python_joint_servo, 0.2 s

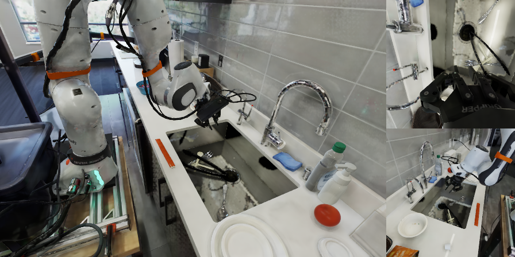R joints 16 8 -17 -154 -24 193 -70, 518 45 290, 48 4 -87, -87 -7 -49, 32. Camera 132 -616 787, 32 76 -57, 93 -36 5
arm.servo_j([0.286, 0.132, -0.294, -2.694, -0.422, 3.363, -1.221])
arm.gripper.move(0.032)

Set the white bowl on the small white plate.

arm.servo_j([0.378, 0.206, -0.305, -2.655, -0.353, 3.427, -1.259])
arm.gripper.move(0.031)
